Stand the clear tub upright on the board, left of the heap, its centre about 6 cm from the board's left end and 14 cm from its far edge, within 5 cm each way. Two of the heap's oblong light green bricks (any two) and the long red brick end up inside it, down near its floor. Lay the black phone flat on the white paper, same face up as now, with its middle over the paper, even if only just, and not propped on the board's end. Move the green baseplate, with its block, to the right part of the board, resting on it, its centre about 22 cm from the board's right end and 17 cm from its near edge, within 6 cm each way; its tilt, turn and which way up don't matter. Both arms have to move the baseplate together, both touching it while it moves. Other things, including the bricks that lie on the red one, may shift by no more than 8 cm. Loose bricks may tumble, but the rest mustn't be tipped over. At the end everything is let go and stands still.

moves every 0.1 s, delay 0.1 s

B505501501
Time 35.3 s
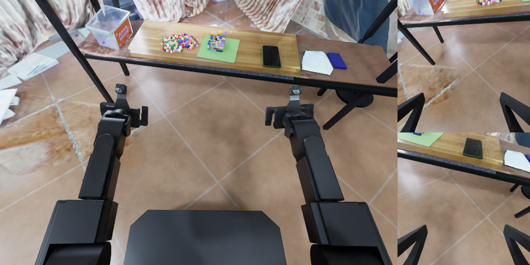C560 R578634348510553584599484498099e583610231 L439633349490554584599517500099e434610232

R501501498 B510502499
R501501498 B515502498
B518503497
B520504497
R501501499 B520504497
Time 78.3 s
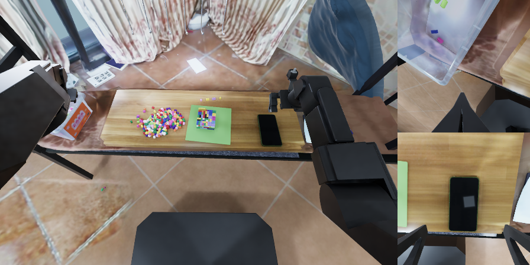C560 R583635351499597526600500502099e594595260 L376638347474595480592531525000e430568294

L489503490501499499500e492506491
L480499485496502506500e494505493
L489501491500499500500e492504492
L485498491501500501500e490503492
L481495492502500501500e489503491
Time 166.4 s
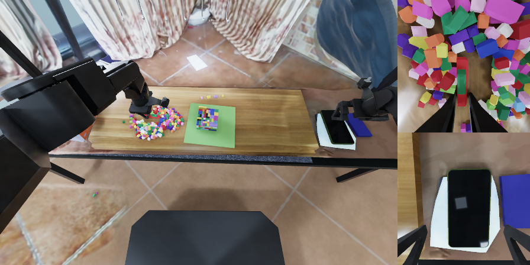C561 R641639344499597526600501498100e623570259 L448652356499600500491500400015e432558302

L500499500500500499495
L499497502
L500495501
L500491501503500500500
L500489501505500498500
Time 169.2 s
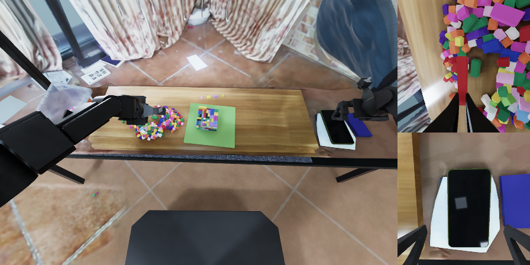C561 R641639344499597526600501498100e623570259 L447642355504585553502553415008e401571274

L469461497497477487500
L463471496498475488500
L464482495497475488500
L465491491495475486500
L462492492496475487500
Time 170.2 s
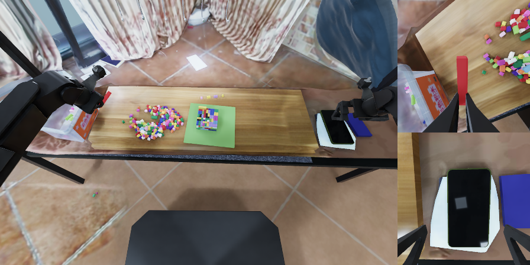C561 R641639344499597526600501498100e623570259 L411623349505591540588515455008e389571254

L444499494497478490500
L433505495499480492500
L427510498501482494500e493494496
L435533497497487496500e500496510
L447550501496492498500
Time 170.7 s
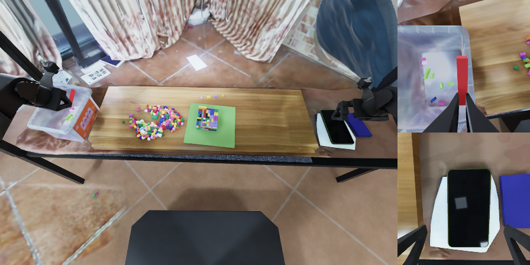C561 R641639344499597526600501498100e623570259 L382626348507590543598502481008e386568254

L467557502493495500500
L486562499491496499500
L500554498492498498500
L501543496492497499500
L498522497495498500516
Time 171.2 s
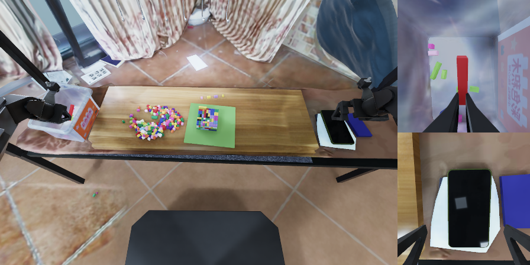C561 R641639344499597526600501498100e623570259 L373649350505593537599501484008e392565268

L499509497496498500516
L501503500499499501510
L502501502
L504501502
L503502501
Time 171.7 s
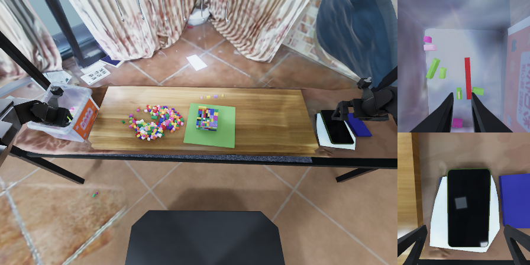C561 R641639344499597526600501498100e623570259 L373651349504594535599501486023e393564271

L502488501501500499500
L501474501503500499500
L505453506504502501509
L509438509502502502509
L531440517501504502518
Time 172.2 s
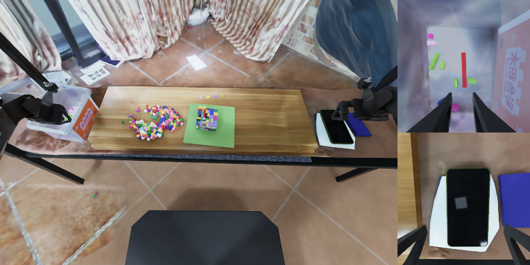C561 R641639344499597526600501498100e623570259 L374638347504595531599500488030e390567263

L545452515498503502514
L547477510498504500513
L544494507498504499507
L526503501498502499500
L512503500
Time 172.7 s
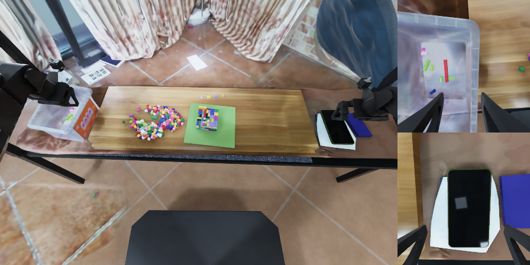C561 R641639344499597526600501498100e623570259 L389625351502596526599501486049e390569260

L503503498
L502502499
L502502499
L502502499
L501502499
hold
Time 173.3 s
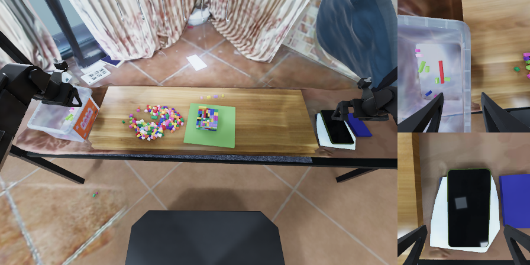C561 R641639344499597526600501498100e623570259 L391625350503597526599501485049e391570260

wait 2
L500509501
L500517502
L499526502
L499529502498498499500
L499524504498498499500
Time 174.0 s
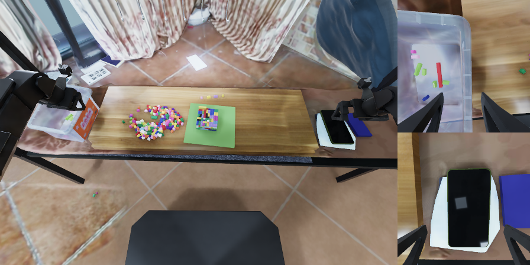C561 R641639344499597526600501498100e623570259 L391634350503596526599501485049e392571261

L498516506
L498507505500498500477
L499503503500499500477
L500500504500500500469
L499500503500499500482
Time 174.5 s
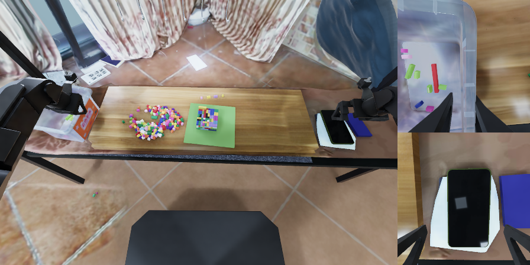C561 R641639344499597526600501498100e623570259 L390638351503597526599500486019e394571263

L500499504500499500486
L501499504
L501489504
L501480502
L501470502
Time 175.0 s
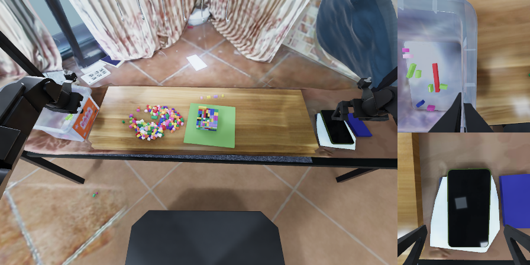C561 R641639344499597526600501498100e623570259 L390637351503597524599501487002e394571263

L499463503503501500499
L493463502503500501499
L493470501
L496482500
L497490501
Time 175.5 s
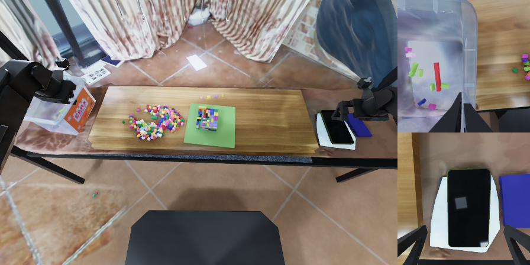C561 R641639344499597526600501498100e623570259 L392624352503597524599501486001e391569262

L496494500
L495495499
L495495499
L495495499
L495496499
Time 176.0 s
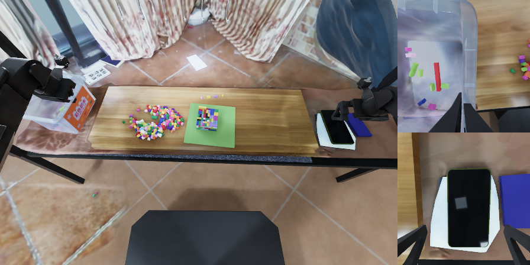C561 R641639344499597526600501498100e623570259 L391622352503597525599501486001e391569262

L498499499
hold
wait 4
L514501505500502500499
L528501511500503500499
L552501521501506500499
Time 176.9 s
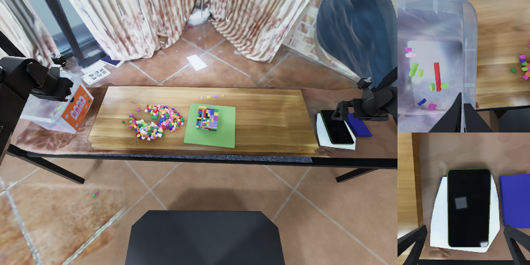C561 R641639344499597526600501498100e623570259 L392622352503597525599501487001e393570263

L571501529501508500499
L578501534502509499499
L572503534503509499499
L546514522501505500499e522502525
L524525512e515500517
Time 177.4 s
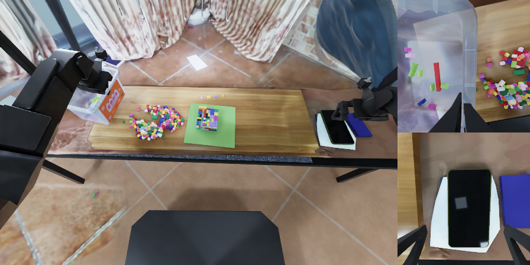C561 R641639344500597526600501498100e623570258 L425625364507596527597500475001e404575272

L504527503
L501521501
L503510503
L504509501
L505508500
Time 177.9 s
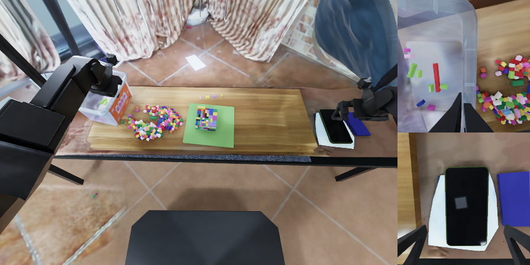C561 R641639344499597526600501498100e623570259 L424631365507596527597500477001e407575275

L505508500
L505508500
L504507500
L503506499
L502504499
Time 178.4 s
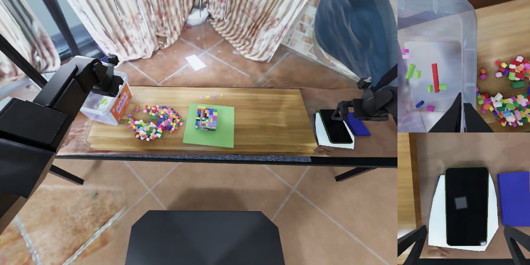C561 R641639344499597526600501498100e623570259 L425632366506596526597500477002e407575276

L502503499
L502503499
L501503499
L501502499
L501502499
L501502500
hold
hold
hold
L500502499
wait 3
R485498501500500501495 L500502499500500500533
R470495502501500503495 L500501499500500500533
R446490506504499506492 L498499500501500500524
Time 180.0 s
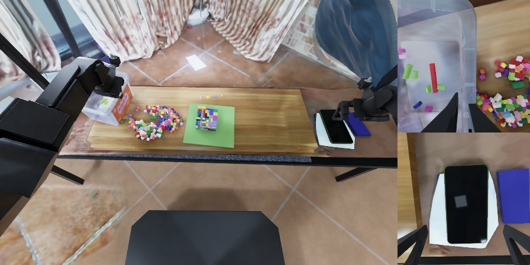C561 R639638343500597525600501496095e622573257 L426634365506597525597500476029e408575276

R428489509504499508492 L495495502502500501506
R418486512505498509492 L495482502
R421483512505498509492 L495470502
R424482510505499509492 L506455503503499498500
R425484508505500509492 L516446503504498495500
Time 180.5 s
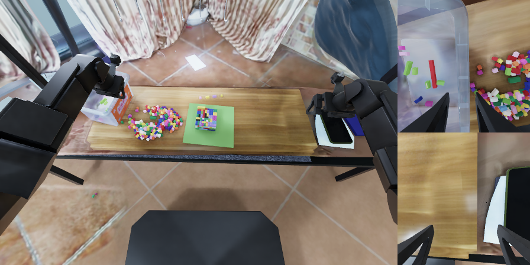C561 R605633346488595527599514493078e612584254 L426627363505597522597500477034e408576276

R423487506504499509492 L541464503507498490490
R424489505504499508492e473517506 L558488500507497486490e512515496
R425492506504499508492e473514509 L571513493504497481485e521524493
R423496504503498507492 L570521491504498482491
R420499504502499508492 L562526492504495478488
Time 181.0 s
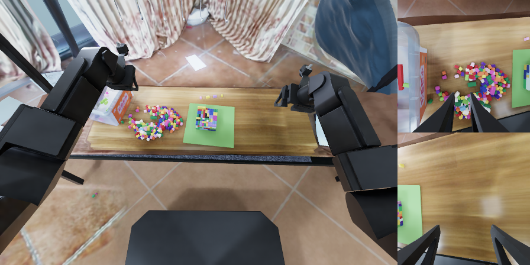C561 R571628350476591533595529490062e597592257 L451623362526592530596478484015e413582273

R421500504502498507492 L554528494504493476492
R424502505503499507492 L534524496502494483490
R426504505503499507492 L521521496500495488500
R425507504501499507492e459506512 L507509501500497494500
R427510503500500506492e458504513 L500503501
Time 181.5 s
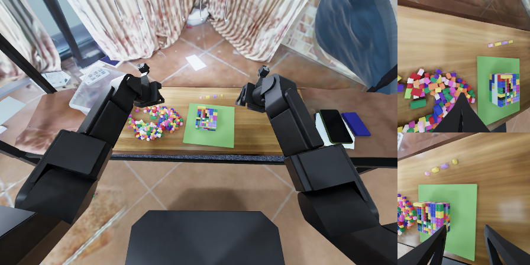C561 R534630352465586537591541491045e576598262 L469633360547580537588453490000e423592267

R429509504500499505492 L499499502
R428506505501500506492 L499497503
R444505504500500504492 L499498503
R461505503499499503492 L499498503
R483503504500499501492 L500498502
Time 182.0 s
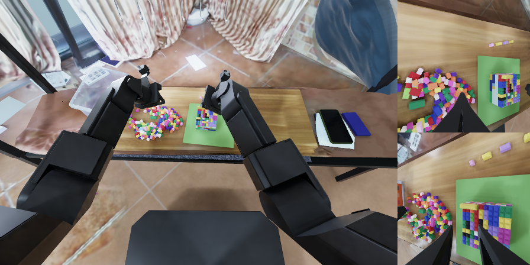C561 R504633353457582538586550491029e559599266 L469634360547580537588453490000e424592267

R495501503500500500492e502497507
R499500503500500499492e504498506
R501499503501499498492
R503499504501500499492
R503500503501500499494
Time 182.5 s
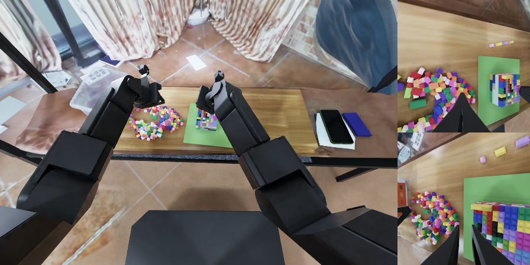C561 R502633353456582538586550491014e557599267 L469633360547580537588453490000e424592267

R503500503501500499495
R502500502500500499495
R500501501500500499495
hold
R499502499
